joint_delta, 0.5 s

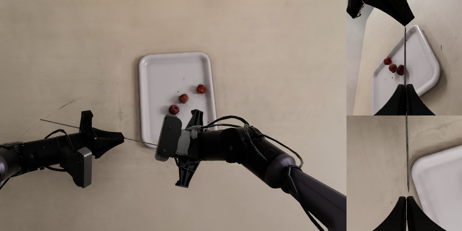R joints 33 99 -57 41 31 -70, 253 13 104, 11 53 -84, 98 -21 0, 0. L joints 6 102 -29 89 -64 34, 276 137 104, 29 -87 -40, -63 14 -77, 2. Camera 92 8 883, 29 0 -96, 1 -100 0

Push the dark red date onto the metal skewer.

R487511470458530491540 L498469515494501494498
